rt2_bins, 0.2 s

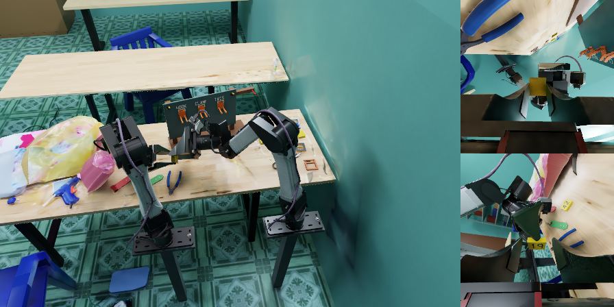R 280 168 146, 18 97 -15, 49 -22 -84, 69. L 269 185 135, 22 -84 -49, 85 -7 52, 36. Camera -539 74 974, 69 -10 -72, -14 -99 0

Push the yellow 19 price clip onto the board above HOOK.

0 128 128 128 128 128 128 50 128 128 128 128 128 128 185
